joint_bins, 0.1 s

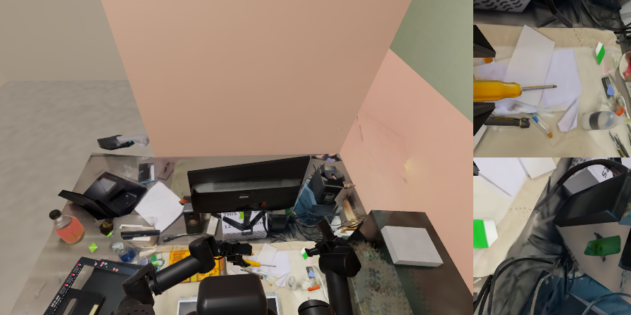R joints 5 -26 -16 -117 29 62 74, 399 -405 131, 48 26 -84, 47 -88 -1, 107. L joints -37 26 -68 -99 -1 33 -44, 370 -92 69, 3 -66 -75, -97 16 -18, 49. Camera -58 -2 1253, 68 -4 -73, -4 -100 2

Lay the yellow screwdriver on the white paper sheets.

128 128 128 128 128 128 128 255 128 128 128 128 128 128 128 116
